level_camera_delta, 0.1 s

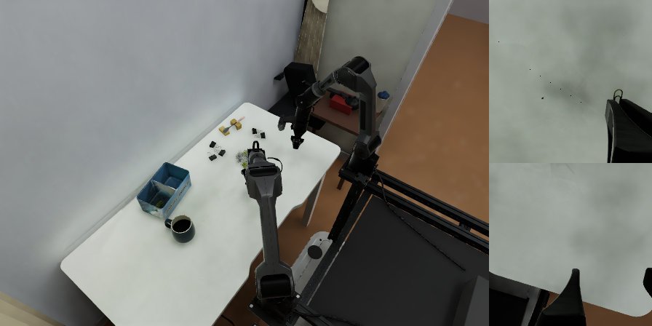R 236 997 955, -2 100 -3, 29 4 96, 69. L 41 1062 724, 0 100 -4, 62 -3 -79, 5. Camera 1120, 0 77 64, 100 0 0

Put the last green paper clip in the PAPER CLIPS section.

R500500500500500500501 L420476488503487501495
